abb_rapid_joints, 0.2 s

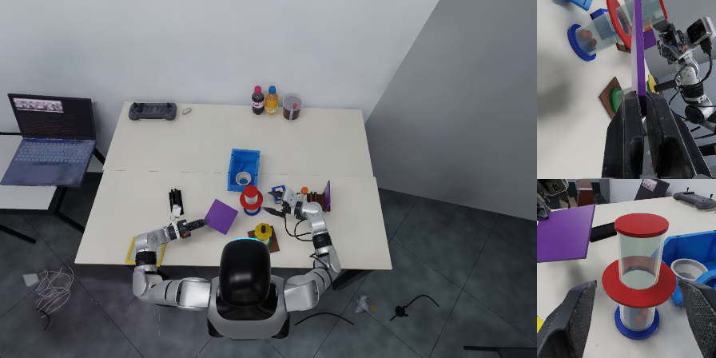R joints -37 -39 15 15 34 10 60, 344 -58 137, 31 93 -18, 95 -32 0, 60. L joints -15 58 4 13 -79 64 -54, 266 167 123, 42 -89 -16, -33 -32 89, 5. Camera -102 -35 1129, 48 -2 -88, 0 -100 2
T_ROB_R: MoveAbsJ [-36.8,-38.7,15.3,14.7,33.7,9.6,60.0], vmax, fine, tool0;
T_ROB_R: g_MoveTo 59.9;
T_ROB_L: MoveAbsJ [-15.3,58.3,3.9,12.5,-79.4,63.5,-53.5], vmax, fine, tool0;
T_ROB_L: g_MoveTo 4.8;

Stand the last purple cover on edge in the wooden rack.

T_ROB_R: MoveAbsJ [-29.3,-48.0,12.3,2.7,35.5,11.1,61.1], vmax, fine, tool0;
T_ROB_R: g_MoveTo 28.1;
T_ROB_L: MoveAbsJ [-14.9,59.9,4.3,7.2,-76.1,59.8,-53.6], vmax, fine, tool0;
T_ROB_L: g_MoveTo 0.0;
